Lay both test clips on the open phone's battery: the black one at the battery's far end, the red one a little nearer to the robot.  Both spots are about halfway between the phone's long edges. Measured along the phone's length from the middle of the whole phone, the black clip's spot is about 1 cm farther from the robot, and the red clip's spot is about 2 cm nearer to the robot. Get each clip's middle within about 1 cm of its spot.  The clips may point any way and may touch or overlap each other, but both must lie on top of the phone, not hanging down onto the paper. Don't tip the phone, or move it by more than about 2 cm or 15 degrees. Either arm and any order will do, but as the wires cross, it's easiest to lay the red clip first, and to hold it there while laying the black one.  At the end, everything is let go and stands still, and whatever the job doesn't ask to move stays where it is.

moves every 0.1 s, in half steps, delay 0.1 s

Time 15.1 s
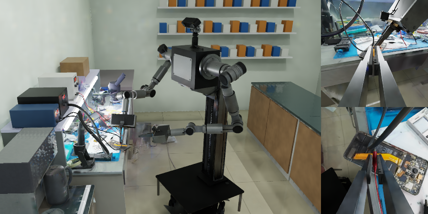C520 R437708651493583444401500513009e480655752 L466692645403519518518500598003e613669630 E500539

hold
R498504495
R499508490
R499508488
R497508489
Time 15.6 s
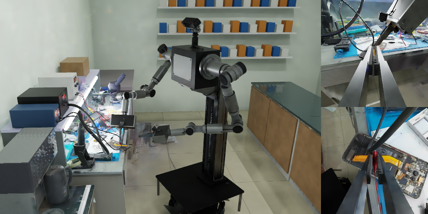C520 R437708649493583444401500513009e480654752 L466692645403519518518500598003e613669630 E500539

R498506492
R500502496
hold
hold
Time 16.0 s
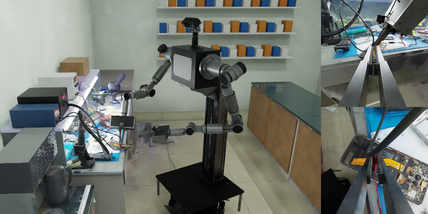C520 R436709648493583444401500513009e479653750 L466692645403519518518500598003e613669630 E500539

hold
hold
R500500500500500500518
R500500500500500500518
R500500500500500500510
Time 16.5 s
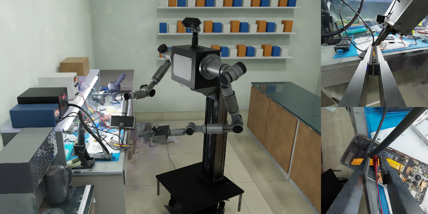C520 R436709648493583444401500513021e479653750 L466692645403519518518500598003e613669630 E500539

hold
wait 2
R498490504 L497502501
R497480510 L494506503
R485470528502502501500 L488514505500496500500
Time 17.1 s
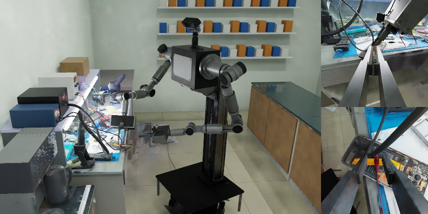C520 R437708648493583444401500512026e479653751 L466692645404519518518500598003e612669631 E500539

R472464544504502500500 L484520505502494501500
R456468560511506497500 L480524507502492501500
R447474573517512498500 L477528508500492500500
R441488575519514499500 L476528510502492501500
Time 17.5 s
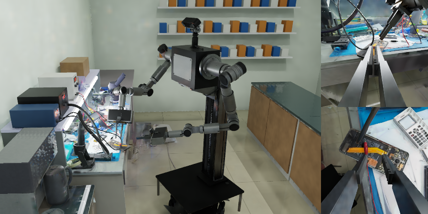C520 R430702659492586450401500516026e475653754 L462697647403519513514500599003e608668639 E500539

R440502577518514496500 L476528510501492503500
R453520566513508498500 L477524508501492503500
R465534552505504498500 L480520507502494501500
R483532532 L488512505
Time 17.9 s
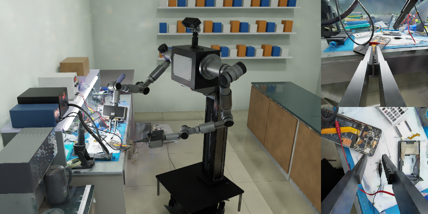C520 R418703673489591460403499524026e468651757 L458703648402518508508499600003e602667648 E500539

R494526515 L492508502500498500500
R501514507 L496504500
hold
hold
